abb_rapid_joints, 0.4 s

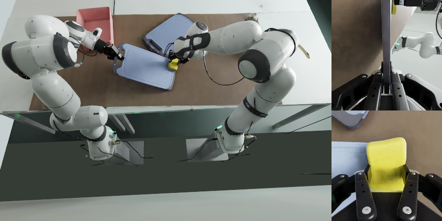R joints 35 5 -1 -137 36 153 14, 437 -72 43, 6 37 -93, -15 -92 -37, 51. L joints 0 7 3 -128 -53 88 48, 409 251 139, -36 -84 -40, -7 -40 91, 8. Camera -289 23 1041, 36 -2 -93, -4 -100 1
T_ROB_R: MoveAbsJ [34.8,4.9,-1.0,-137.0,35.6,153.0,14.0], vmax, fine, tool0;
T_ROB_R: g_MoveTo 51.3;
T_ROB_L: MoveAbsJ [0.2,6.7,3.3,-128.4,-52.7,87.7,48.0], vmax, fine, tool0;
T_ROB_L: g_MoveTo 8.4;

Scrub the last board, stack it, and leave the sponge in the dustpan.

T_ROB_R: MoveAbsJ [35.0,7.4,-0.5,-136.0,37.7,154.5,11.8], vmax, fine, tool0;
T_ROB_R: g_MoveTo 11.5;
T_ROB_L: MoveAbsJ [0.1,6.4,3.3,-128.9,-52.7,87.9,47.7], vmax, fine, tool0;
T_ROB_L: g_MoveTo 0.3;
